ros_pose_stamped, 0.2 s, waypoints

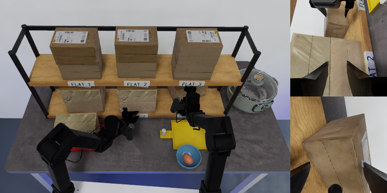R 529 -238 97, 90 9 -43, 44 -19 88, 89. L 371 13 133, 74 -64 -21, -29 -1 -96, 30. Camera -246 -16 1084, 61 -1 -79, 2 -100 2
right_pose: {position: {x: 0.5287, y: -0.2381, z: 0.0975}, orientation: {x: 0.637, y: 0.555, z: 0.437, w: 0.307}}
right_gripper: {position: 0.0886}
left_pose: {position: {x: 0.3707, y: 0.0127, z: 0.1332}, orientation: {x: -0.393, y: 0.673, z: -0.594, w: 0.201}}
left_gripper: {position: 0.0300}

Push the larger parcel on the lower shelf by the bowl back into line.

right_pose: {position: {x: 0.5386, y: -0.2811, z: 0.1038}, orientation: {x: 0.587, y: 0.597, z: 0.408, w: 0.363}}
right_gripper: {position: 0.0877}
left_pose: {position: {x: 0.3705, y: 0.0124, z: 0.1332}, orientation: {x: -0.393, y: 0.675, z: -0.591, w: 0.202}}
left_gripper: {position: 0.0301}
